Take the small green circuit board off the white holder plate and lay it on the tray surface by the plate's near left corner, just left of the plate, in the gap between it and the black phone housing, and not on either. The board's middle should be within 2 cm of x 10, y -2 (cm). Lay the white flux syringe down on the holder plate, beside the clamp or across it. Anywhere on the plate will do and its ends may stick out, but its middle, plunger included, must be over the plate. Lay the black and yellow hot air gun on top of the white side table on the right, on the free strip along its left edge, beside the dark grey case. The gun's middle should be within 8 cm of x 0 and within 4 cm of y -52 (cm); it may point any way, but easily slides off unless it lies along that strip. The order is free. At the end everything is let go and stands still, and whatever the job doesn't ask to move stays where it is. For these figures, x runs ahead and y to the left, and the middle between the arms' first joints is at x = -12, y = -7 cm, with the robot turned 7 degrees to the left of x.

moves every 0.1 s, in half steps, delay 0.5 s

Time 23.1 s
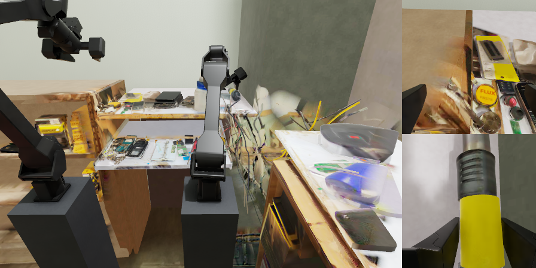C529 R540585509548576545583444507031 L401534453499561579600500502086

R502492500
R502496500
hold
hold
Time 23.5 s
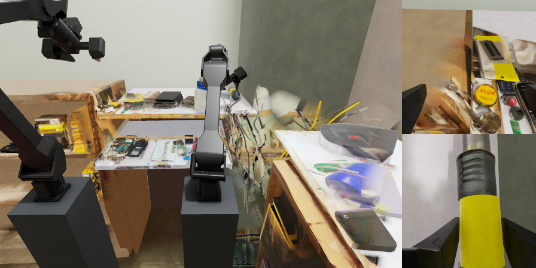C529 R540585509548576545583444507031 L401534453499561579600500502086

hold
hold
R498484500506500499490
R498470502510500500490
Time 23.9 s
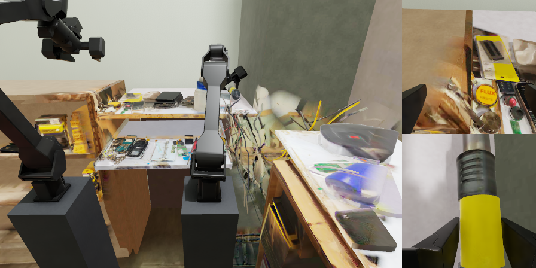C529 R540584509548575546582444507031 L401534453499561579600500502086

R498450502514500501490
R498436502516500499490
R494424497520500500490
R494412491522500500490
R492406468514500501490
R485402450508500500490
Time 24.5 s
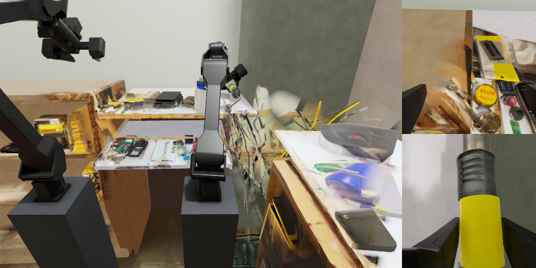C529 R540579509548572550582443503031 L401534453499561579600500502086

R487426418494502501490
R490454394483502505490
R495474379476504506490
R495484377476504506490
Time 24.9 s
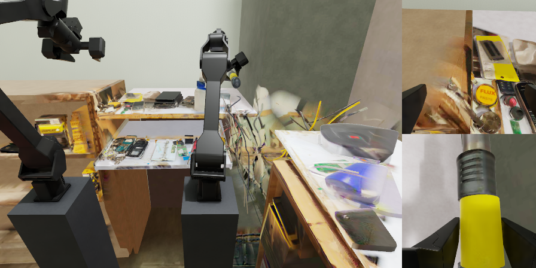C529 R539561508548565559582443496031 L401534453499561579600500502086

R495488377483504505490
R497490377487504506490
R497494377495506507490
R496498375498506510490
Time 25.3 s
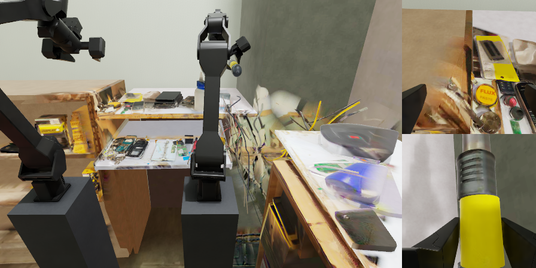C529 R537549488548571552583444499031 L401534453499561579600500502086

R497504377500506508490
R499506380500506508490
R503516378499506506490
R505520379501504504490
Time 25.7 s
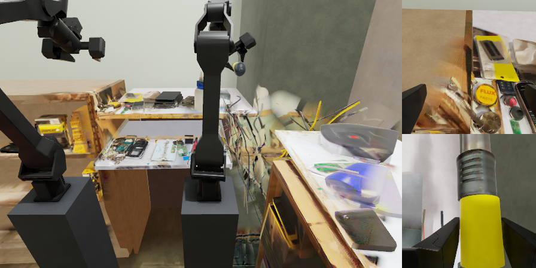C529 R536546463546577544585448502031 L401534453499561579600500502086

R511526380501504504490
R511528380
R523528384499504504490
R536528389
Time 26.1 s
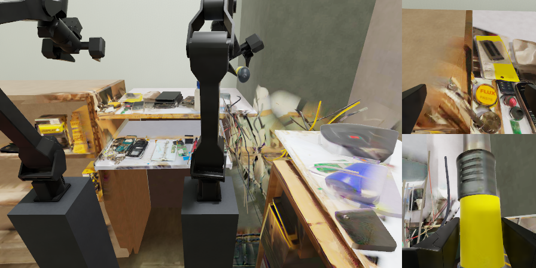C529 R536546439544579542588453497031 L401534453499561579600500502086

R556526401501504496490
R566524411502502490490
R577522429502500488490
R581518440502500488490
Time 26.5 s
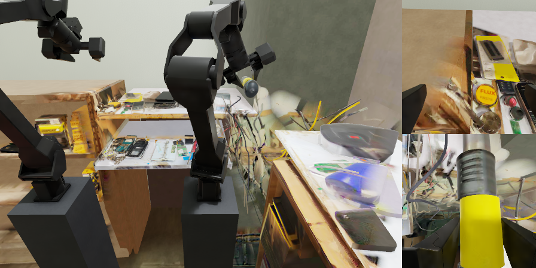C529 R539551414544580541589455493031 L401534453499561579600500502086

R577516452502500490490
R572516455502500490490
R562522463502500492490
R553530468502500492490
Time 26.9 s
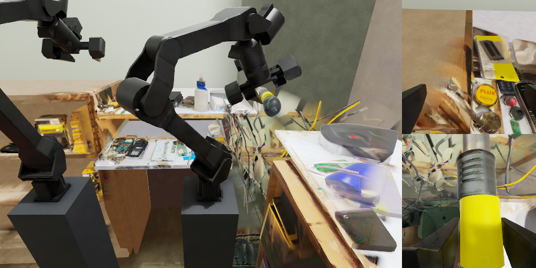C529 R551556396548578541587452491031 L401534453499561579600500502086

R532540482
R518548489
R507546497
R502538498
